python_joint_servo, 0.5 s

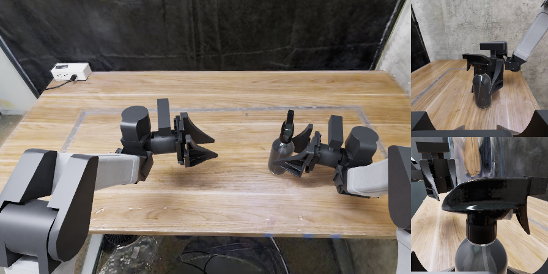R joints -11 134 71 59 -83 -2, 488 -174 69, 32 95 -1, 95 -32 -2, 56. L joints -9 123 73 45 72 8, 463 15 131, 15 -99 -3, -99 -15 -4, 45. Camera 34 19 634, 68 2 -73, 1 -100 -2
right.servo_j([-0.191, 2.338, 1.245, 1.033, -1.440, -0.034])
right.gripper.move(0.056)
left.servo_j([-0.154, 2.155, 1.270, 0.786, 1.261, 0.131])
left.gripper.move(0.045)

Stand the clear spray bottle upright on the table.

right.servo_j([-0.334, 2.354, 1.342, 1.020, -1.342, 0.000])
right.gripper.move(0.016)
left.servo_j([-0.149, 2.138, 1.239, 0.775, 1.283, 0.114])
left.gripper.move(0.046)
